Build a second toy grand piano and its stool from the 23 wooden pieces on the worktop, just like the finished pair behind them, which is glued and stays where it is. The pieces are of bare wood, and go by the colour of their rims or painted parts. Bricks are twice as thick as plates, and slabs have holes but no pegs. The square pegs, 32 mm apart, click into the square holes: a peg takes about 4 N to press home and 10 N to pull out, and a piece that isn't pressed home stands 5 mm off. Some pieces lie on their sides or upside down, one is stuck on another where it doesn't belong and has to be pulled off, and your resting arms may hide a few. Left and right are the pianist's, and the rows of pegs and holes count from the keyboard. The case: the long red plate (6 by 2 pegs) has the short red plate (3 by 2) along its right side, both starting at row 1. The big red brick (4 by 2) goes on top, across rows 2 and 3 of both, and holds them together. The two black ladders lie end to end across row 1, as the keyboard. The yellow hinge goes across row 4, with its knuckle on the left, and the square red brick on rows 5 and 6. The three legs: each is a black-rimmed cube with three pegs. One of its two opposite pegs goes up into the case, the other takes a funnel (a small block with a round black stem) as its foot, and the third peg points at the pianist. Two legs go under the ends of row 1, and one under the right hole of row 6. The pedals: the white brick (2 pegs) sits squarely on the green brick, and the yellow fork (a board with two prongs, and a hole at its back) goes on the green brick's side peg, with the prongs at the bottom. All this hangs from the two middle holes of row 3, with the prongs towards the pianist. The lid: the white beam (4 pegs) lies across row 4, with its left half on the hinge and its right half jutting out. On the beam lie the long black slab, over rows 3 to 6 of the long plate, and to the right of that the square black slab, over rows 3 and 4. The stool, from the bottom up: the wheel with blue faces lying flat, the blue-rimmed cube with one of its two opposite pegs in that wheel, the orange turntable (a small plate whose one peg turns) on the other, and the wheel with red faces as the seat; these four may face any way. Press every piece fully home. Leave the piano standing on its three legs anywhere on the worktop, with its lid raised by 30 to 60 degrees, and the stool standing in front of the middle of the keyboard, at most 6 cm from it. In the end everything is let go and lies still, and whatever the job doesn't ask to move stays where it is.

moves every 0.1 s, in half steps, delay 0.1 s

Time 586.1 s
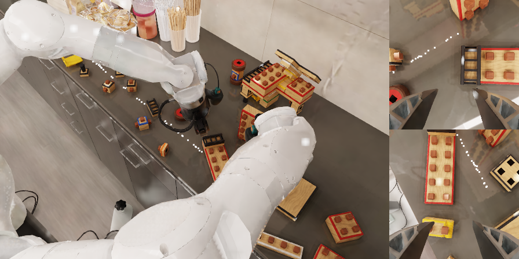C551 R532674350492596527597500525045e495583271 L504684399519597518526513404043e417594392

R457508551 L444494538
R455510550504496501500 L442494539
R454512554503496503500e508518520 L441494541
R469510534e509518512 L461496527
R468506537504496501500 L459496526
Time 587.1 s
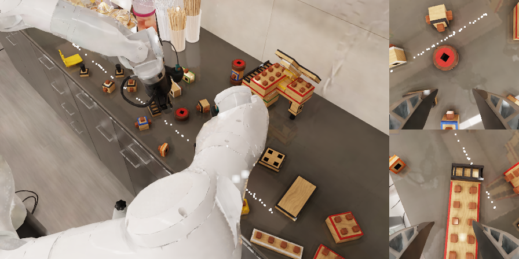C551 R513678372489594532595501530045e497587282 L478681417519597518526513404043e392587407

R455510554e505520529 L440492543e445482512
R468508536502498501500e504518518 L459496526e468478501
R468508537503496503500 L458496528
R464508547506498502500 L448494535
R455510554506496502500 L440494543
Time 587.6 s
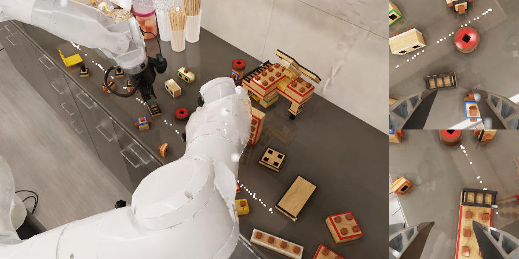C551 R504680383487593535595501532045e497590288 L466679426519596518525513404043e381584410

R468506536 L462496525
R470506536502498501500 L460496524e470482496
R464508547504498501500 L450492533e460478494
R454510554504496501500 L440494545
R472506537 L459498526
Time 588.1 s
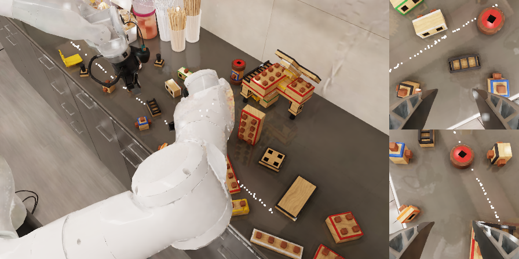C551 R495682395485592537594501535045e495593297 L453678435519596518525513404043e369582411

R470506536504498501500 L459496526
R464508547 L448492533e463484491
R454510554504496501500 L441494541e460482488
R470506536e496520524 L460496528
R473508535504498501500e496522524 L458498528
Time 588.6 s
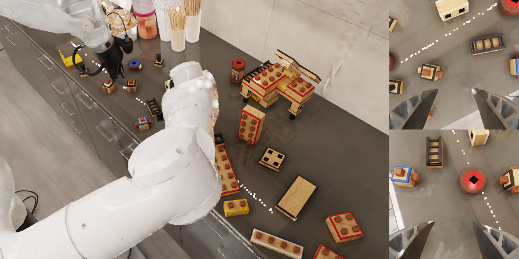C551 R486684405484590539593501537045e493596306 L441676444519596518525513404043e358581411

R464508547506498502500 L449492535e465490490
R454508554506498502500 L441494541e465486485
R470506538 L458496530
R470506538504498501500 L458496528
R467508546 L452492534e479486486
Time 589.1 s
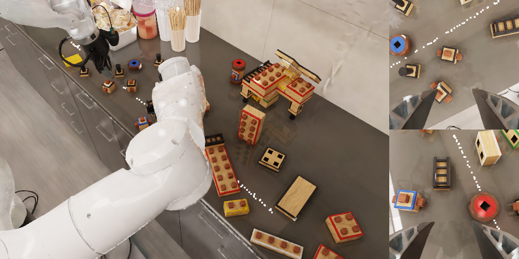C551 R478686416482589542592500539045e490601313 L429675452519597518525513404043e351580409

R459508545504498501500 L449494537e487480483
R470506536 L457494532
R477506530504498501500 L466496524
R481504525 L474496520
R484504520 L479496516e514472486
